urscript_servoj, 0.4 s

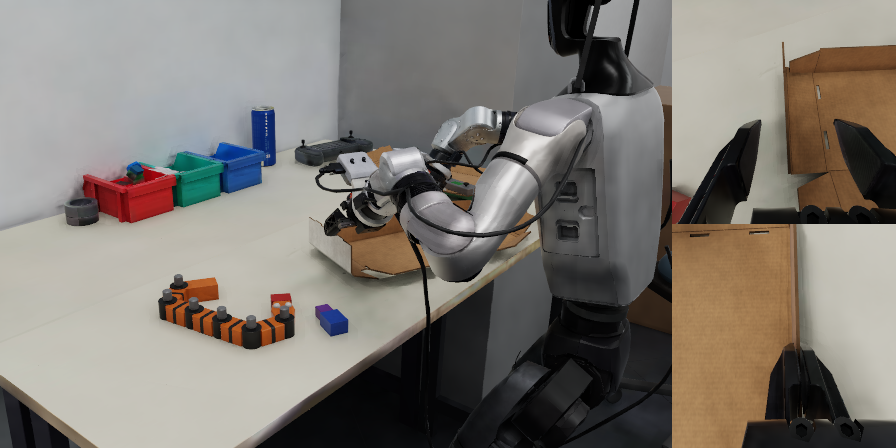R joints -54 -43 40 10 22 44 50, 345 -77 37, 22 59 -78, 92 -39 -3, 2. L joints -16 54 -2 -31 -69 59 13, 310 149 86, 71 -35 -60, -44 -90 0, 60. Camera -319 966 478, 58 -73 -35, -78 -62 0
servoj([-0.9383, -0.7489, 0.6917, 0.1720, 0.3782, 0.7710, 0.8737]) # right
rq_move(248) # right
servoj([-0.2803, 0.9485, -0.0415, -0.5485, -1.2022, 1.0295, 0.2280]) # left
rq_move(70) # left

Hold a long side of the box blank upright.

rq_move(255) # right
servoj([-0.3363, 0.9659, -0.0224, -0.5397, -1.2805, 1.0950, 0.2569]) # left
